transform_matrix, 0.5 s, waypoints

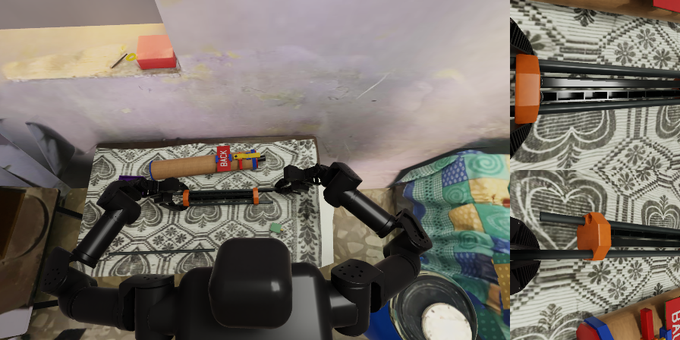R 399 -120 52, 0 63 -78, 100 -1 -1, 12. L 376 270 35, 0 -53 -85, -100 1 -1, 68. Camera 72 -13 1153, 35 -1 -94, -4 -100 -1
right matrix: 0.011 1.000 0.000 0.399 0.776 -0.008 0.631 -0.120 0.631 -0.007 -0.776 0.052; gripper: 0.012
left matrix: -0.014 -1.000 -0.001 0.376 -0.846 0.013 -0.532 0.270 0.532 -0.006 -0.847 0.035; gripper: 0.068

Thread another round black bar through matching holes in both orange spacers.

right matrix: 0.007 1.000 -0.001 0.398 0.775 -0.004 0.632 -0.107 0.631 -0.005 -0.775 0.053; gripper: 0.000
left matrix: -0.014 -1.000 -0.001 0.376 -0.847 0.012 -0.532 0.270 0.532 -0.006 -0.847 0.035; gripper: 0.052
